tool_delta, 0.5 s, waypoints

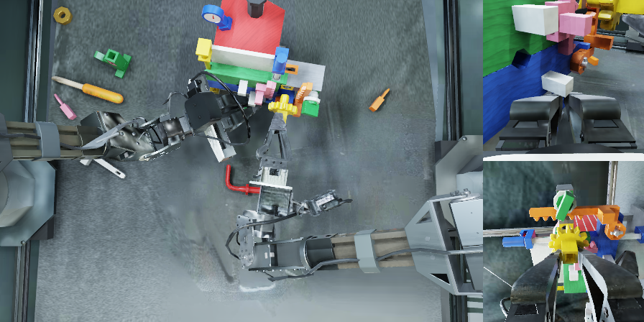R 54 560 108, 18 -1 98, -1 100 2, 15. L 20 645 157, 90 23 37, 38 0 -93, 0. Camera 719, -1 100 8, 100 1 0

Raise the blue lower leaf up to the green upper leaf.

R501498506500500501485 L500502499498500501500
